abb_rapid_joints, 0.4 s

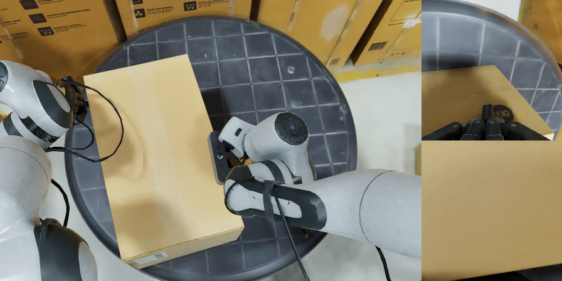R joints 32 0 5 -146 29 160 -86, 416 1 147, 14 31 -94, 98 7 17, 0. L joints 7 9 1 -124 -29 146 -68, 622 355 199, 30 -22 -93, 95 16 27, 0. Camera 86 82 1164, 37 -5 -93, -12 -99 0
T_ROB_R: MoveAbsJ [31.6,-0.3,4.6,-146.4,28.9,160.4,-86.0], vmax, fine, tool0;
T_ROB_R: g_MoveTo 0.0;
T_ROB_L: MoveAbsJ [6.7,9.3,0.7,-124.1,-28.6,146.1,-68.0], vmax, fine, tool0;
T_ROB_L: g_MoveTo 0.5;

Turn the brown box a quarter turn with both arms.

T_ROB_R: MoveAbsJ [32.1,-4.8,7.4,-152.9,22.9,165.7,-68.6], vmax, fine, tool0;
T_ROB_L: MoveAbsJ [6.2,16.0,-2.8,-114.4,-29.9,141.3,-61.4], vmax, fine, tool0;
T_ROB_L: g_MoveTo 0.0;
